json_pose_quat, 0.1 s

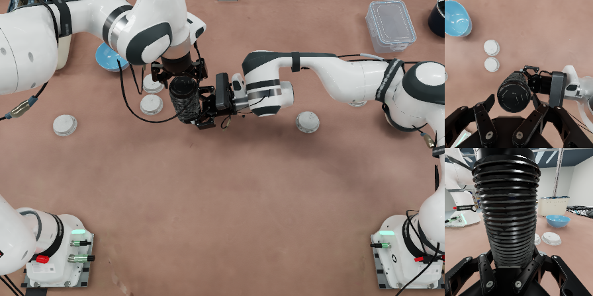R 409 151 80, -1 97 -26, 100 1 -1, 84. L 413 142 227, 0 0 -100, 7 -100 0, 89. Camera -97 15 1034, 36 1 -93, 0 -100 -1
{"right": {"position": [0.409, 0.151, 0.080], "rotation": [0.435, -0.560, -0.563, -0.425], "gripper": 0.084}, "left": {"position": [0.413, 0.142, 0.227], "rotation": [0.001, 0.999, 0.033, -0.001], "gripper": 0.089}}

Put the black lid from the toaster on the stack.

{"right": {"gripper": 0.073}, "left": {"position": [0.411, 0.146, 0.258], "rotation": [0.000, 0.999, 0.034, -0.002]}}
